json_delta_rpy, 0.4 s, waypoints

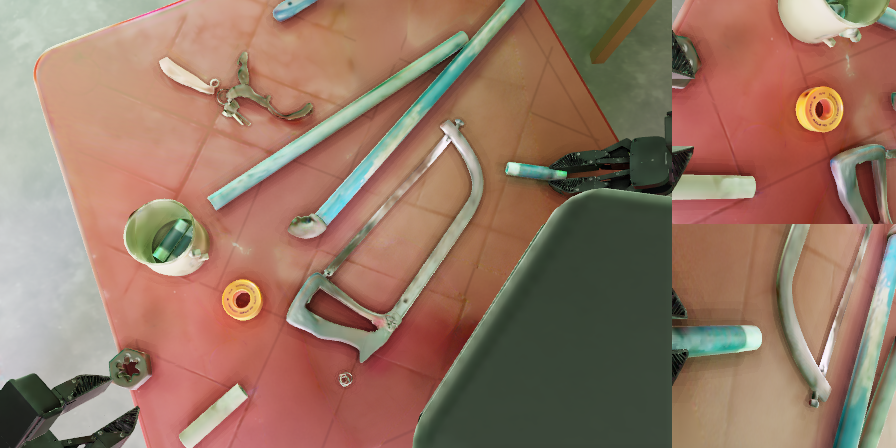R 114 -415 16, 67 43 -61, 53 -85 -1, 21. L 352 254 146, -2 -50 -86, -100 3 0, 46. Camera 169 61 836, 18 -21 -96, -75 -66 0

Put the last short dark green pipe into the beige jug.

{"right": {"position": {"x": 0.3, "y": -0.8, "z": 36.7}, "rotation": {"roll": -0.4, "pitch": 0.2, "yaw": 0.0}, "grip": 0.00}, "left": {"position": {"x": 0.0, "y": 0.0, "z": 0.2}, "rotation": {"roll": 0.0, "pitch": 0.0, "yaw": 0.1}}}
